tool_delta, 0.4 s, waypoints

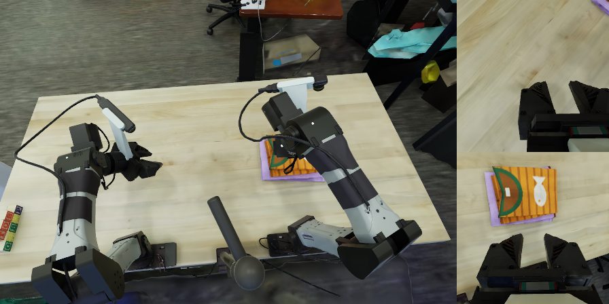R 196 629 352, 29 87 40, 95 -29 -4, 38. L -243 681 361, 49 72 50, 72 -1 -69, 39. Camera 851, -1 87 48, 100 1 0

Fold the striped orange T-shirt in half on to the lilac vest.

R508484504507501495501 L500501500500500501501
